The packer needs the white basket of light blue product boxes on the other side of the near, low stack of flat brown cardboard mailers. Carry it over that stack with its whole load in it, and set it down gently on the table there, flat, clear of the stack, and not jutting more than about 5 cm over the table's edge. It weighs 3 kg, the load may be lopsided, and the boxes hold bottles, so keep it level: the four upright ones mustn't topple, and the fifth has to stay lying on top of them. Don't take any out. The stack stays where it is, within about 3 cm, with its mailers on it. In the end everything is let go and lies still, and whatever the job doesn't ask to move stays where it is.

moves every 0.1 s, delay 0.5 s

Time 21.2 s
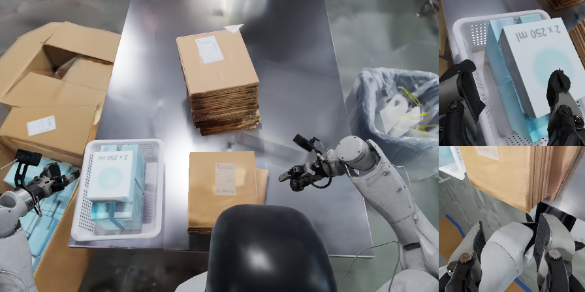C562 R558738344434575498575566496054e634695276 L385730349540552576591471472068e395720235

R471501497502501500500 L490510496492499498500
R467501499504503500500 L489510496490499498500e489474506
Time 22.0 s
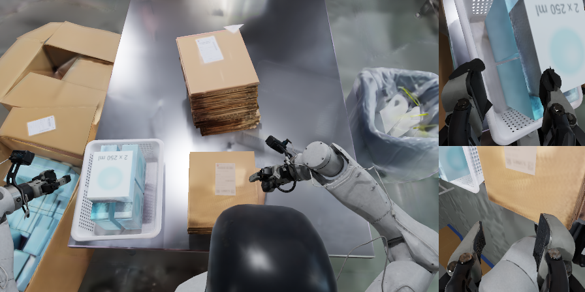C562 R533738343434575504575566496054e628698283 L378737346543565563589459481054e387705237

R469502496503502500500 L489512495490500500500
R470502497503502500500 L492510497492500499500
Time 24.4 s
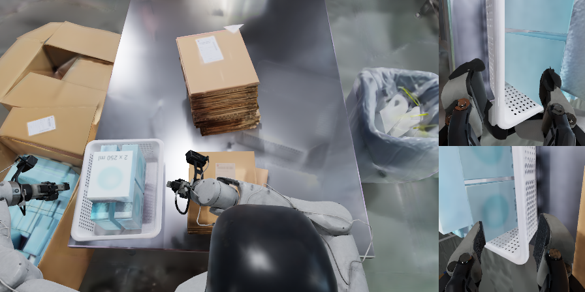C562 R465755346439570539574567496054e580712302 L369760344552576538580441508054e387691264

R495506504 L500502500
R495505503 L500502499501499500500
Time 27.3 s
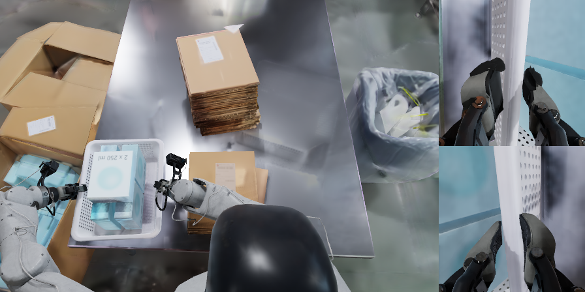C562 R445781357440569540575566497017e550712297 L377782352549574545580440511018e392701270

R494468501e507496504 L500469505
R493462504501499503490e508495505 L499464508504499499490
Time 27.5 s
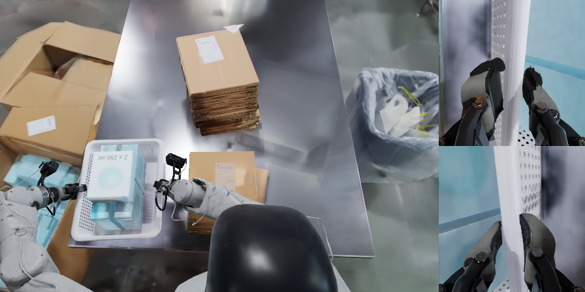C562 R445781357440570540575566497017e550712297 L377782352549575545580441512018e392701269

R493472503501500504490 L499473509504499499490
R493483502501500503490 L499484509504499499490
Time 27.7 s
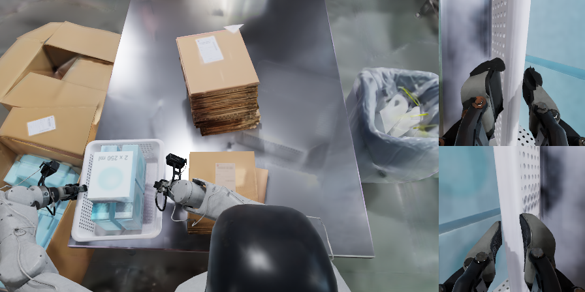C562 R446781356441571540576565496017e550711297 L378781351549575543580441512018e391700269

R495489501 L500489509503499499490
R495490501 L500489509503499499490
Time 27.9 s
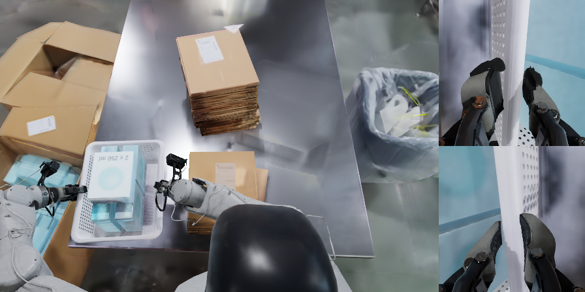C562 R447779355442572539577564496017e552711298 L379779350550576542580441513018e390697266

R494489502 L500489509504500499490
R494489502 L500489509504500499490
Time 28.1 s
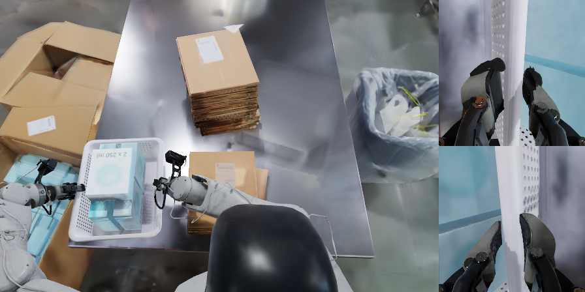C562 R446774356442571539576564496017e553710299 L378774350549576542580441512018e388695264

R495491501 L500491507
R495494500 L501495504
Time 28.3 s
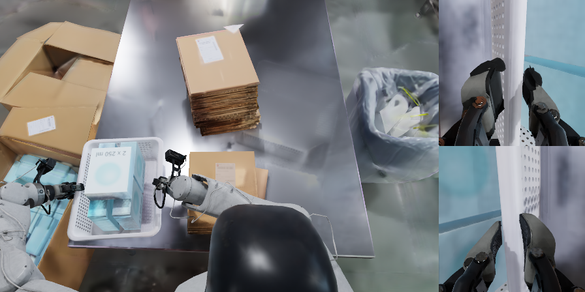C562 R446773356442571539576565496017e554710299 L378774350549576542580441512017e388694264

R496496499 L501497502
R496497498 L501498502
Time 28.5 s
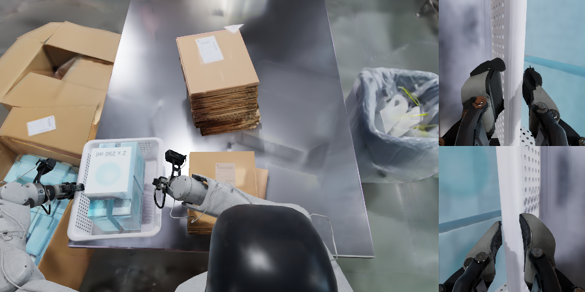C562 R446773356442571539576565496017e554710299 L378773350549576542580441512017e388694264

R496497498 L502498502
R497498498 L502499501
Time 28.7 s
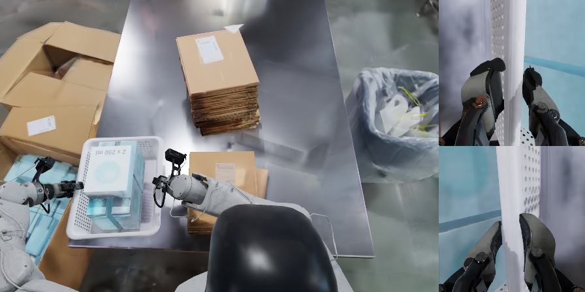C562 R446772356441571539576565496017e554710299 L378772351550575543580441511017e388694264

R497498498
R497498498
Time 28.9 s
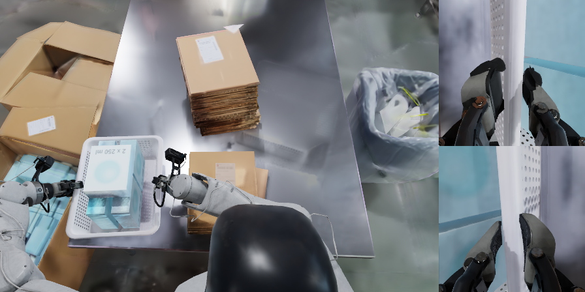C562 R446771357441570540575566496017e554710299 L378772352550575544580441511017e388694264

R497498498
R500483498 L505485500
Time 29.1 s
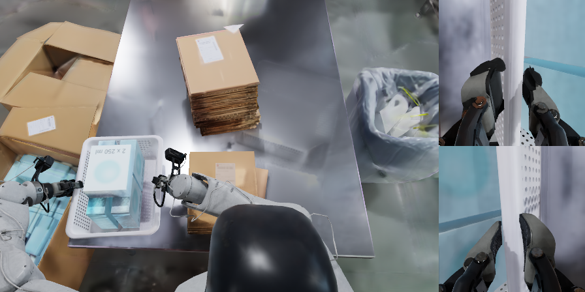C562 R446771357441570540575566496017e554710299 L378771352550575544580441511017e388694264

R503468497 L508470500
R507458499 L512460502
R510458499 L515459502
R514459498 L519461501
R517459497 L522461500
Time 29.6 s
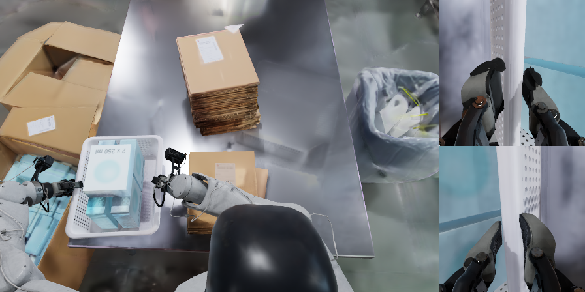C562 R446771357441570539575566496017e554709300 L378770352549575544580441512017e387693263

R523461497 L529463501
R528463497 L533465500
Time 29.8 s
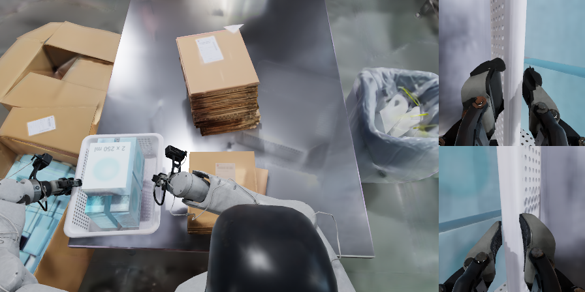C562 R447764356441570540575565496017e557707301 L379764351549575544580441512017e386690260

R530471497 L536472501
R530477496e534482503 L536478500
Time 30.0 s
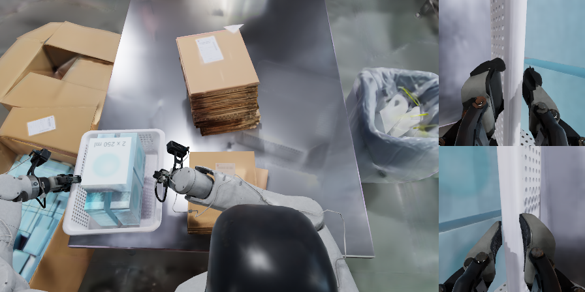C562 R450756356441570540575566496017e561704303 L382756352549575544579440512017e384686256

R524484496e527480502 L529485500
R526488497501500500490 L531489500
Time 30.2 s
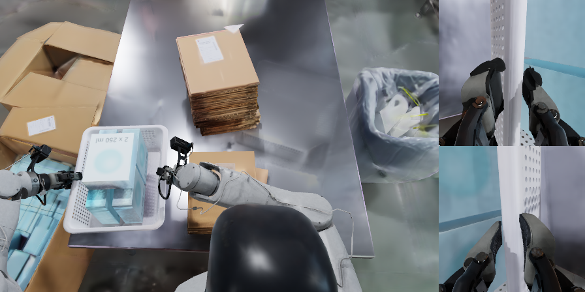C562 R455749356441570540575565496017e567702305 L386749351549575544579440512017e383682253

R530490497 L536491499501502500490
R527493497 L533493499
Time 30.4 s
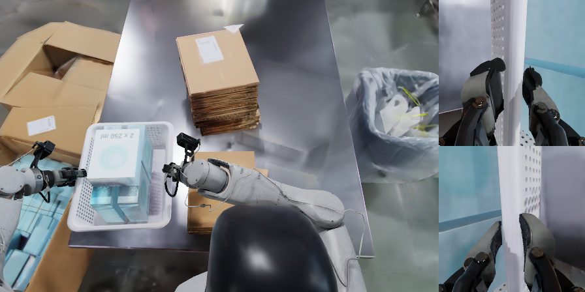C562 R461742356441570540575565496017e573700306 L393742352549575544579441512017e383680250

R528494497e529483495 L533494499
R532495497e532480493 L537496499
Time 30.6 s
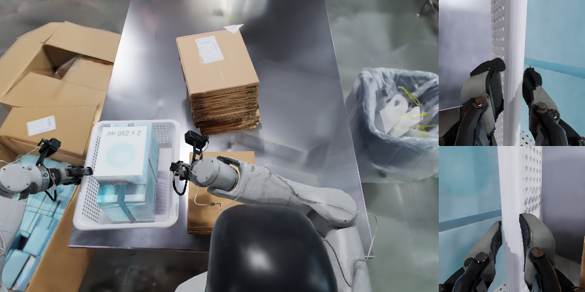C562 R467739356441570539575566495017e580697306 L399739352549575544580441512017e382678247

R529497498 L534497499
R529499498500501500490 L534497499500503499490
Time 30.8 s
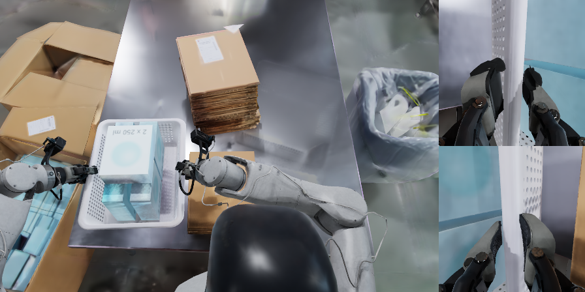C562 R472737355441570540575566496017e585695306 L404737352549575545580441512017e382677246

R533500497 L538498499
R530500499e526486489 L535498500
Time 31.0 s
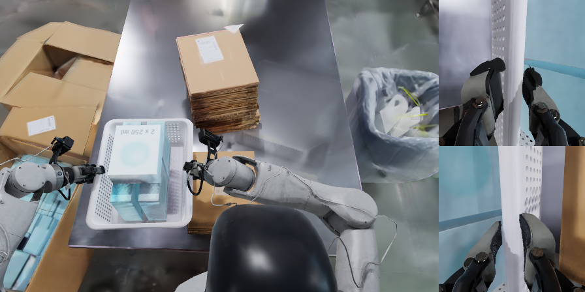C562 R478736355441570540575566495017e591693305 L410736352549575545580441512017e382677246

R530499499e525484488 L535497499
R534498498 L539497499
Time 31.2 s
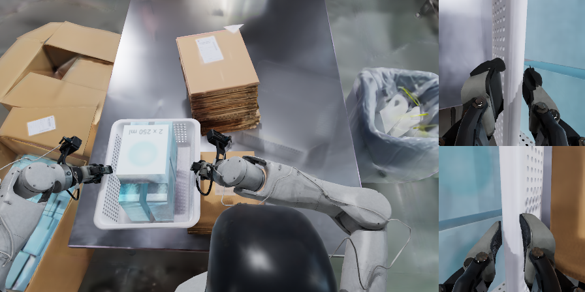C562 R484735355441570540575566496017e597690304 L416736352549575545580441512017e382676246

R530499499 L535498499
R529499498 L535498499501503500490
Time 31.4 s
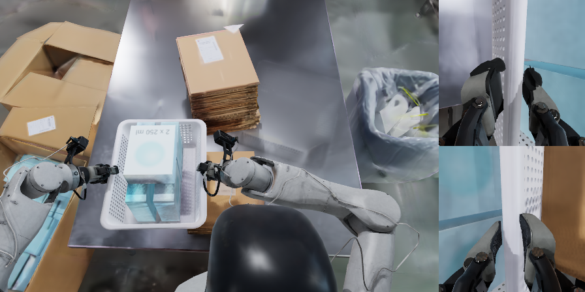C562 R490735354441570540575566495017e602689302 L422736351549575544580441512017e382677246

R533499498 L539498499
R530499499500501501490 L535497499501503500490
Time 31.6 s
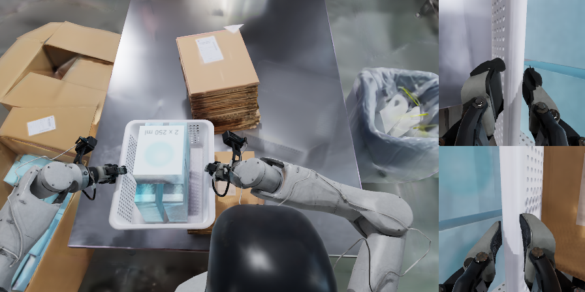C562 R496735354441570540575566495017e608687300 L428736351549575544580441511017e382677247

R529498498 L535497499501503499490
R533498498e522493479 L538498499
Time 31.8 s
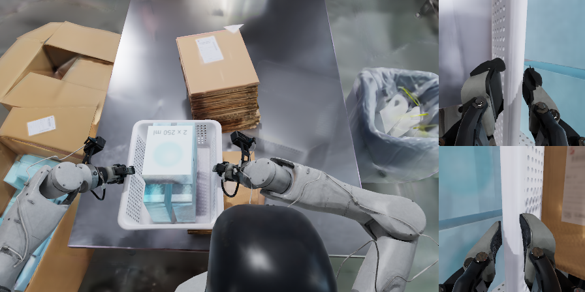C562 R503735354441570540575566495017e613685297 L435736351550575544580441511017e382678248

R530499498 L535498499
R530499498500501500490 L535497498e505516515
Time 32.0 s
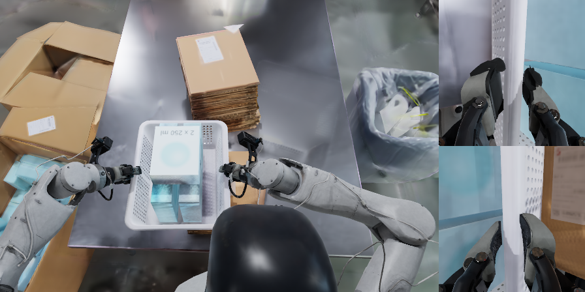C562 R509735353441570540575566495017e617684294 L440736351550575543580441511017e383679250

R533499498 L539497499e507520518
R530499498 L535498499501503499490
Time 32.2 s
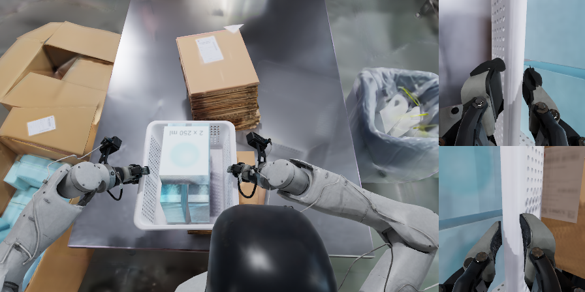C562 R515735353441570541575566494017e622683290 L447736351550575543580441511017e383681252

R529500497 L535499498501503500490
R533499497 L538498498
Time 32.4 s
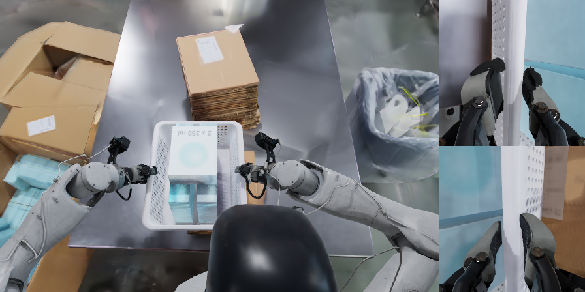C562 R521735353441570541575566494017e626682287 L453736351550575543580441511017e384683255

R537498498 L543497498502503499490
R526499498500501501490 L532498498502503499490
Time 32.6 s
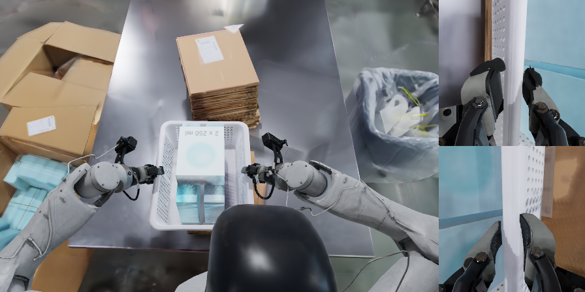C562 R527735353442570541575566494017e629682283 L459736351550575543580441511017e385685258

R527500497e511507480 L532499497
R532500496 L537499497
